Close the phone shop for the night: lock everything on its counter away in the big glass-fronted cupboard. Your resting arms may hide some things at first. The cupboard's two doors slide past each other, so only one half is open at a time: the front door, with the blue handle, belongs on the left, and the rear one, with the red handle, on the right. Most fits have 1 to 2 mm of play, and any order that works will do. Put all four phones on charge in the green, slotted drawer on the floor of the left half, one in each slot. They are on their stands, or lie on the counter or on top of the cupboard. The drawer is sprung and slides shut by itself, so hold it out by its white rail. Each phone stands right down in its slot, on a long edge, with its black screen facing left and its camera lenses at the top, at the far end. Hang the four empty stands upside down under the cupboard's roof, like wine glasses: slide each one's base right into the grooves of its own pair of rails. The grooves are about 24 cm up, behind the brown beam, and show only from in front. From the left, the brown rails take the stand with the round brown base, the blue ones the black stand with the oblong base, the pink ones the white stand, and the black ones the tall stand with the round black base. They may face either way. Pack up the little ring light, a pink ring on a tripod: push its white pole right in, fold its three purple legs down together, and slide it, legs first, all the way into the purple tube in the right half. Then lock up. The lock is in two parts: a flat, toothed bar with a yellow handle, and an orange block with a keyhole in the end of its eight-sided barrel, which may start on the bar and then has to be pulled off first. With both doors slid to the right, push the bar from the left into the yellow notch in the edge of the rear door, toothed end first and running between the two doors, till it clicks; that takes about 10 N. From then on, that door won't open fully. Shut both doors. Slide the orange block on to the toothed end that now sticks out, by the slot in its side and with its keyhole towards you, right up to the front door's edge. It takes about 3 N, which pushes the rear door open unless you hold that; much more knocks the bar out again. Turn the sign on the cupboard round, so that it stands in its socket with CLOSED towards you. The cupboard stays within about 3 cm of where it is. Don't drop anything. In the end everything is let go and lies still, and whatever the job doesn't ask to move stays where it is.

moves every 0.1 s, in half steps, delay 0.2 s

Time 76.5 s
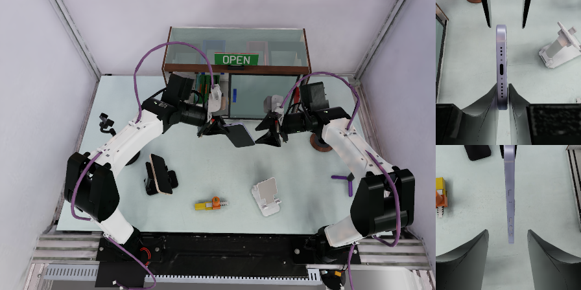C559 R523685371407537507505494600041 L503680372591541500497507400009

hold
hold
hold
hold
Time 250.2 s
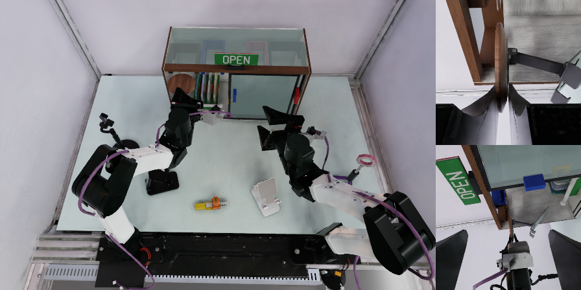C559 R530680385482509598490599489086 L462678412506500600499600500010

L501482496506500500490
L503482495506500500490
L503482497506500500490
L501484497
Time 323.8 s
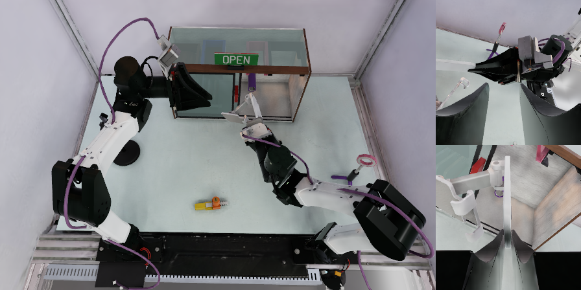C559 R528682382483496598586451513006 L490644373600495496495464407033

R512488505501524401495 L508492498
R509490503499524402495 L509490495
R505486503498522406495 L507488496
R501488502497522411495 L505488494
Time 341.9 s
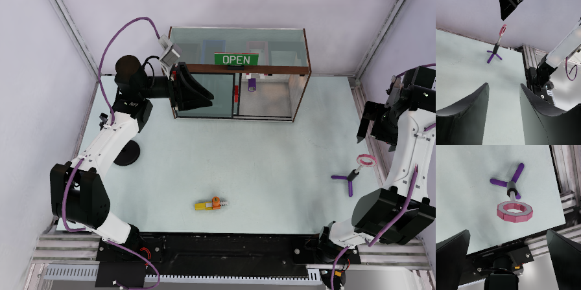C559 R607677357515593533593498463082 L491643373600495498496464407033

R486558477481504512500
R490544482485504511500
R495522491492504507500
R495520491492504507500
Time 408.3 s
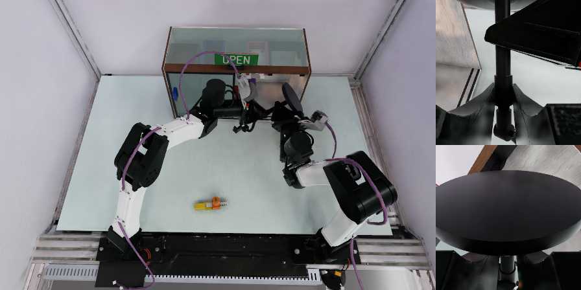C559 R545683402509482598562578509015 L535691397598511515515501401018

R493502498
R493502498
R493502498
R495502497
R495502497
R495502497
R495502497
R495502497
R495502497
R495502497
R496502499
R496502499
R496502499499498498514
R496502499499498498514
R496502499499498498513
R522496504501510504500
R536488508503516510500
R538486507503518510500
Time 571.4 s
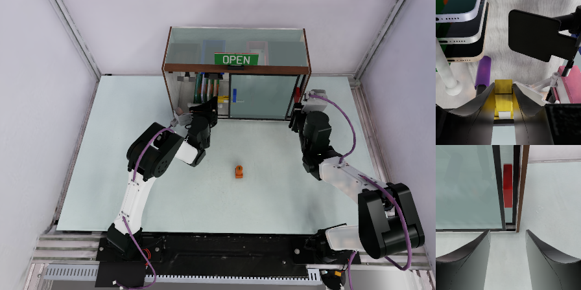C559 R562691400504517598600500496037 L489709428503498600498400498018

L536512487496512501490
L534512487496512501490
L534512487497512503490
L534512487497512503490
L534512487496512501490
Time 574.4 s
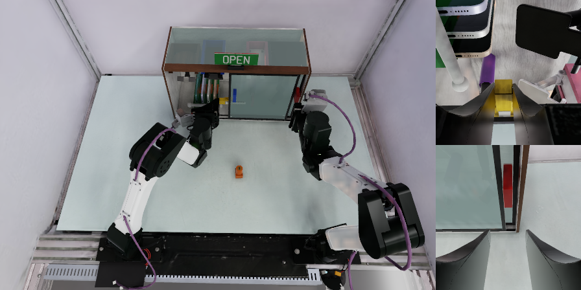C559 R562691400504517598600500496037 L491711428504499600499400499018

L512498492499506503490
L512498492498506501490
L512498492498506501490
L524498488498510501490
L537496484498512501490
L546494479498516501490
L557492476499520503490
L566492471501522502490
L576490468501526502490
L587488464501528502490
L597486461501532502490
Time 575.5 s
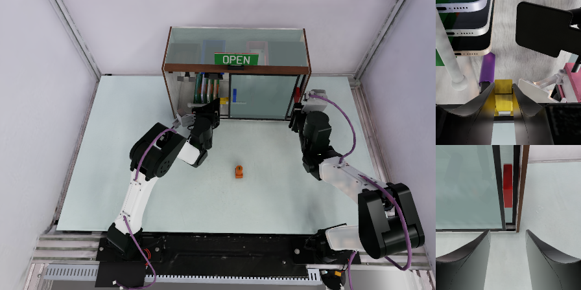C559 R562691400504517598600500496037 L492711428504499600499400499018

L606486456500536500490
L609484453502538499490
L601484456502538499490
L601484456502538499490
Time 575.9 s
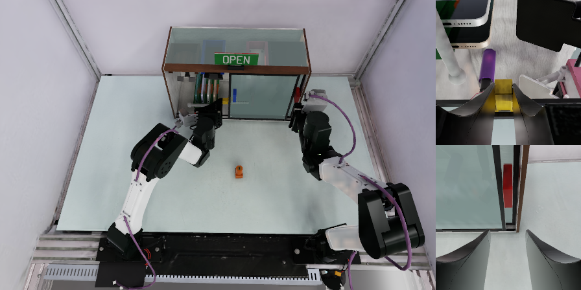C559 R562691400504517598600500496037 L494711427504500600499400500018

L581486464502530499490
L566488471502524499490
L555490476502520499490
L555490476502520499490
L547490481502516499490
L539490484502514499490
L533492485500512500490
L528492489500510500490
L522492491500508500490
L519494494500506500490
L513494496
L511494496500504500490
L511494496
L511494496
L511494496
L511494496
L511494496
L511494496
L511494496
L511494496
L511494496500504500516
L511494496500504500516
L511494496500504500514
L478492511502492499500
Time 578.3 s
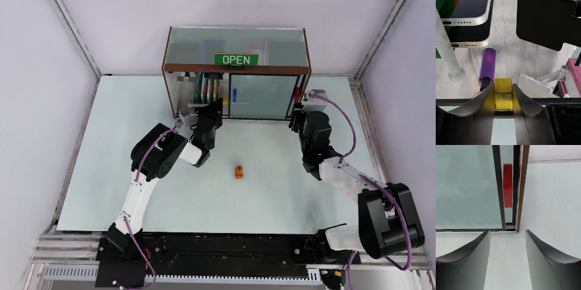C559 R562691400504517598600500496037 L496711426508500600500400500025

L475490514502492499500
L475490514502492499500
L477490514502492499500
L480492510502494499500
L484490509
L473482494505490496500
L464472478510486493500
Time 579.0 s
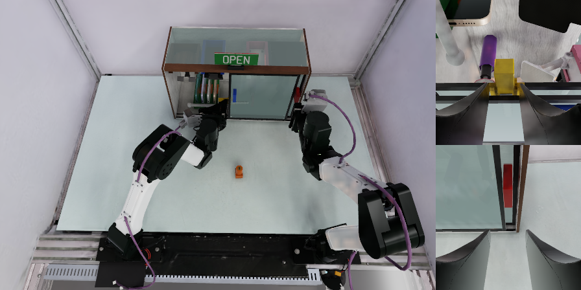C559 R562691400504517598600500496037 L499711425510500599500400500032

L464472451510486493500
L465480429508486493500
L472518423496488514500
L486548421485490534500
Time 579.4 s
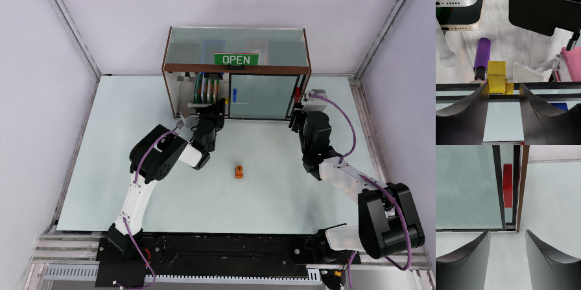C559 R562691400504517598600500496037 L495708423508498600498400498032

L509536443488494554500
L523518466490494568500
L526504481492494576500
L526498488492494582500
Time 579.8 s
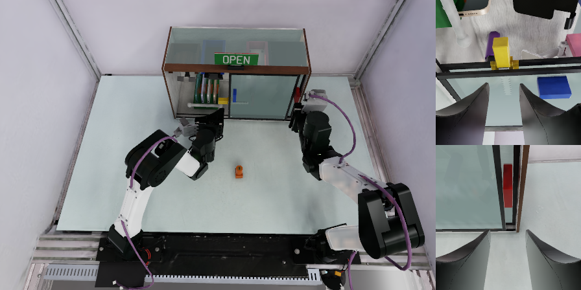C559 R562691400504517598600500496037 L496710413507502600511401501032

L524494488493496584500
L519498488491496585500
L512502484490496587500
L509504481490496587500
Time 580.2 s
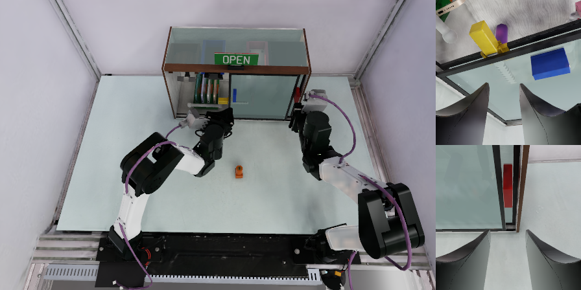C559 R562691400504517598600500496037 L502705411508505600543410501032

L503500476488498590500
L500496473491498591500
L495486470491500591500
L492480469491500593500
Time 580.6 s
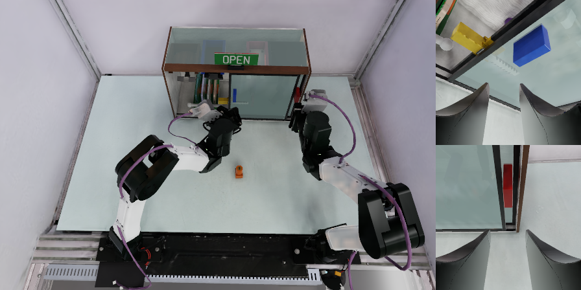C559 R562691400504517598600500496037 L506701409507510599573431502032

L489472466493500590500
L489466466494502588500
L490468469495502577500
L490470476496504568500
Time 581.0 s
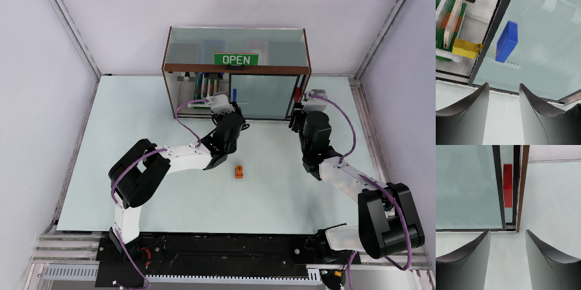C559 R562691400504517598600500496037 L508694405507514599593464499032

L493490498496504554500
L497508516496504541500
L494524535498498526500
L493536546497494516500
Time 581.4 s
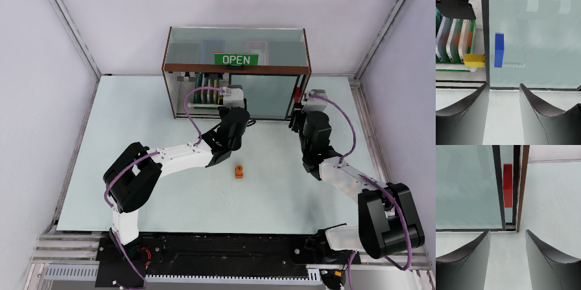C559 R562691400504517598600500496037 L508687403507516598599490494032

L492550540495492512500
L492558528493494513500
L497552511495496510500
L502544506496498508500
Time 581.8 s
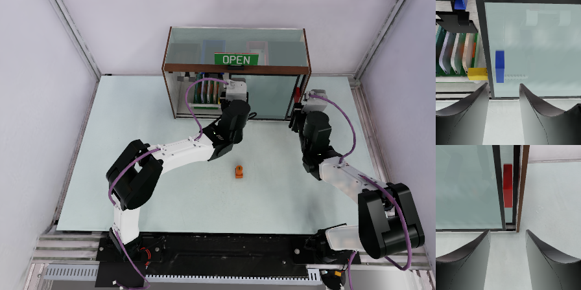C559 R562691400504517598600500496037 L508685408507515599600495494032

L502542506496496508500
L502542506496496508500
L500538506495496506500
L499524504
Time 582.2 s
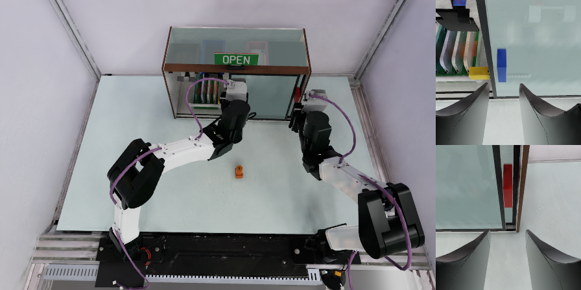C559 R562691400504517598600500496037 L508687408507517598600497494032

L496504501
L496492501
L496492501
L498492501
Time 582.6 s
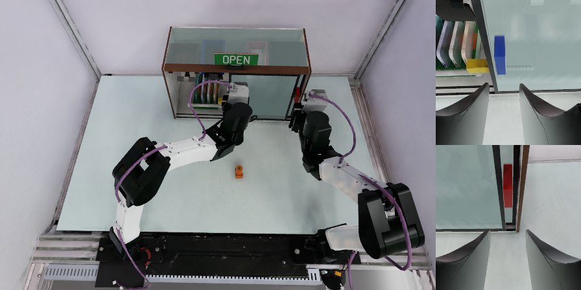C559 R562691400504517598600500496037 L508692409506519598600500494032

L500492500
L500492500
L502494499
L502494499
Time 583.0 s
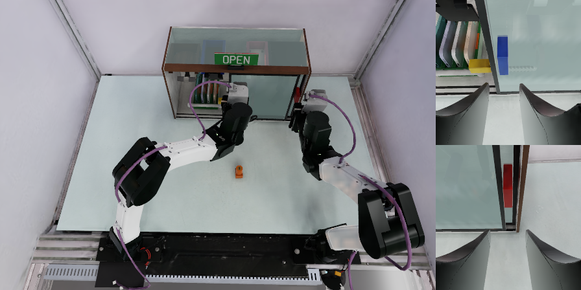C559 R562691400504517598600500496037 L508692409504519598600500496032

L502494499
L500494500
L500496500
L500496500
L502496499
L502496499
L502496499
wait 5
L499500511
L498502521
L501504531
L499514538
L499528530495502506500
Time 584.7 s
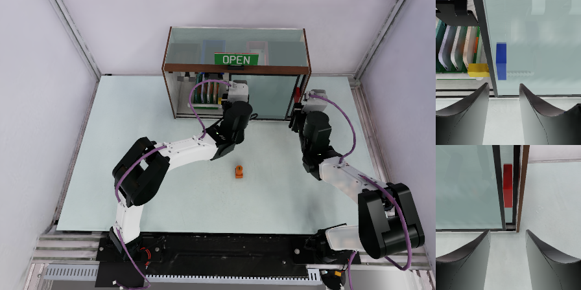C559 R562691400504517598600500496037 L508689410504517599600498496032

L502542527494502508500
L505544522494504508500
L506540525494504508500
L502536520494504508500
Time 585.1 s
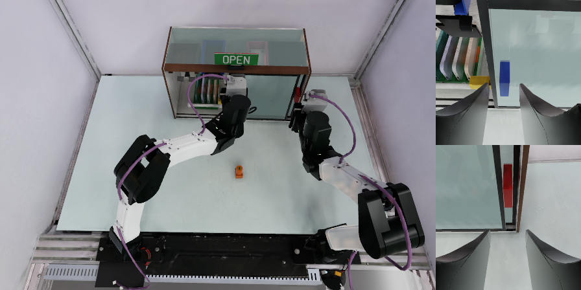C559 R562691400504517598600500496037 L508687414503515599600496498032

L500532521494504508500
L502532520494504508500
L503536522495504510500
L503540522493504511500
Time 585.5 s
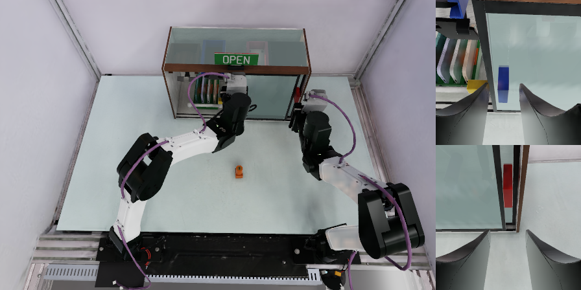C559 R562691400504517598600500496037 L508687416503515599600495498032

L499544517493504511500
L499540511493504511500
L500538506493504511467
L501538504493504511467
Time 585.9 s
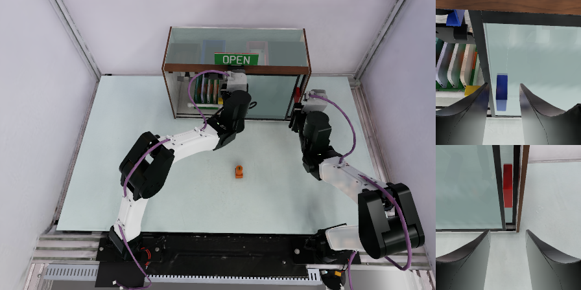C559 R562691400504517598600500496037 L508688419503515599600494498032

L501536504493504511480
L502536506493504511488
L502536506493504511488
L504536505493504511488
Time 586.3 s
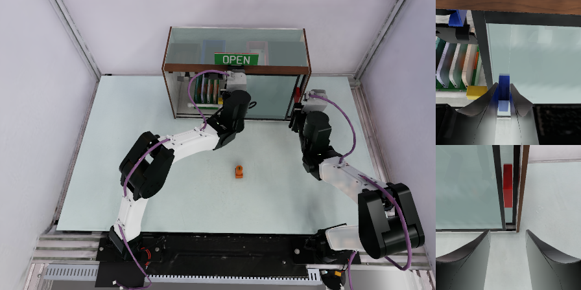C559 R562691400504517598600500496037 L508688419502515599600495498012

L501536504493504511490
L502536506495504510490
L502536506495504510490
L502536506493504511490
L501536504495504510490
L501536504494504508490
L501536504494504508490
L501536504494504506490
L477536507494504506490
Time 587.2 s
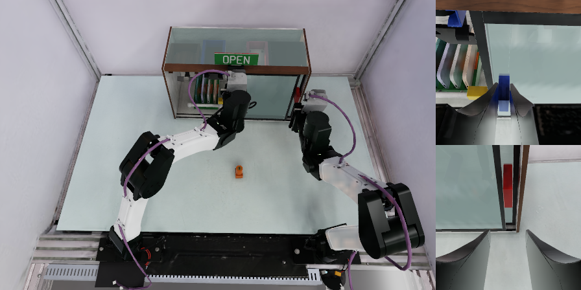C559 R562691400504517598600500496037 L508688419503515599600496498012

L452538509494504506490
L413538510494504506490
L376540512494502506490
L351540511492500507490
L345540513492500507490
L347540512492500507490
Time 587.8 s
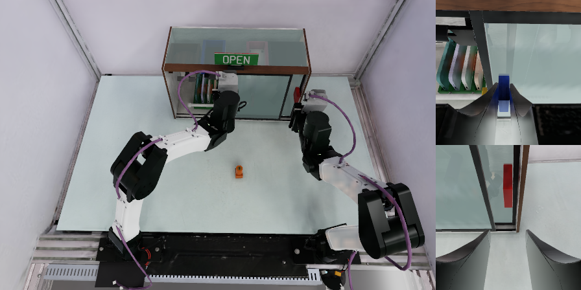C559 R562691400504517598600500496037 L499688419504514599600496496012

L347540512492500507490
L347540512492500507490
L347538512492500507490
L366538513492500507490
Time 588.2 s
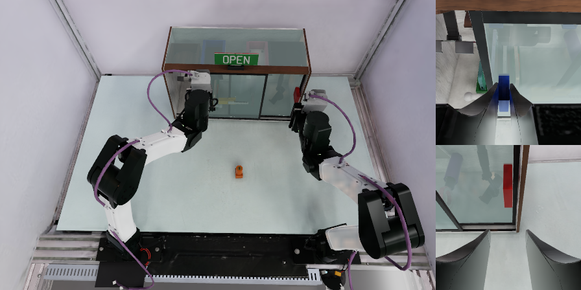C559 R562691400504517598600500496037 L479688420505514599600497496012

L387538513494500506490
L416538512495500506490
L437538507495500504490
L447538504495500504490
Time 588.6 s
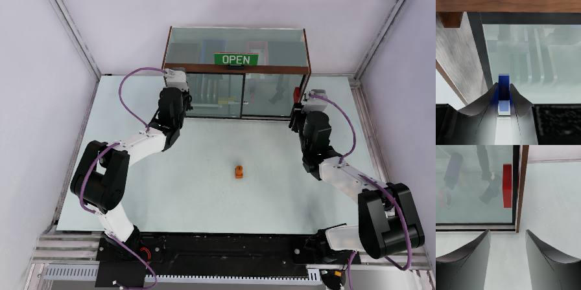C559 R562691400504517598600500496037 L462688421505515599600498495012

L449538504495498504490
L454538502495498504490
L465538503495498504490
L471538501495498504490
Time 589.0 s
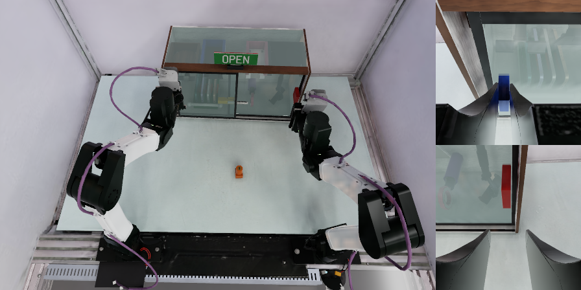C559 R562691400504517598600500496037 L457688422505515599600498495012

L475538501495496504490
L475538501495496504490
L475538501495496504490
L475538501495496504490
L475538501495496504490
L469538501495496504490
L463538501495496504490
L461538502495496504490
L463538501493496504490
L466538500493496504490
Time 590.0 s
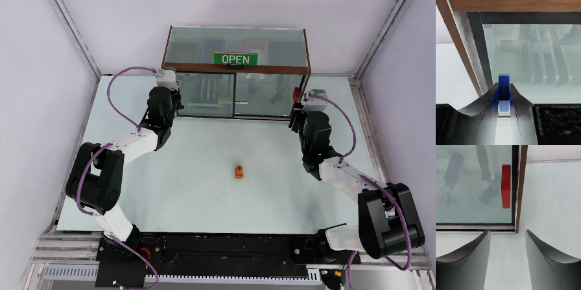C559 R562691400504517598600500496037 L456688422506515599600498495012

L471538501493496504490
L472538498493496504490
L473538500493496504490
L472538498493496504490
L473538500493496504490
L473538500493496504490
L473538500493496504524
L473538500493496504524
L472538498493496504522
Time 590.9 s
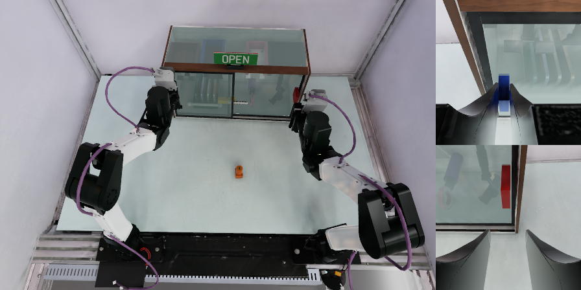C559 R562691400504517598600500496037 L455688422506515599600498494012

L487528493
L495522491
L496518493
L497508497
